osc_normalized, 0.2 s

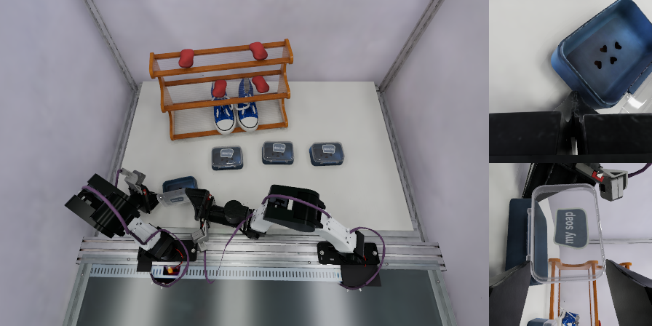R 165 232 81, 23 97 -1, 3 0 100, 85. L 192 357 19, 70 -58 -42, -46 -81 35, 0. Camera -163 29 960, 47 2 -88, 2 -100 -1

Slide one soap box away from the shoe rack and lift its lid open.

[-0.004, 0.001, 0.002, 0.000, 0.000, 0.000, -0.48, 0.000, 0.000, 0.000, 0.000, 0.000, 0.000, 1.00]
